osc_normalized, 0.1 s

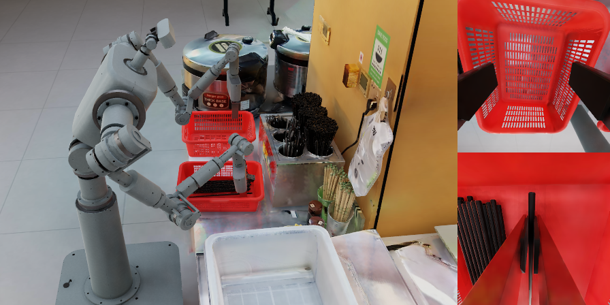R 441 9 27, 15 13 -98, -13 -98 -15, 5. L 456 412 197, 0 -1 -100, 0 -100 1, 88. Camera 168 -1551 1320, 11 82 -56, 99 -13 0

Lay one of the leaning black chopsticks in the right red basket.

[0.000, 0.000, 0.000, 0.000, 0.000, 0.000, 0.58, 0.000, 0.000, 0.000, 0.000, 0.000, 0.000, -0.99]
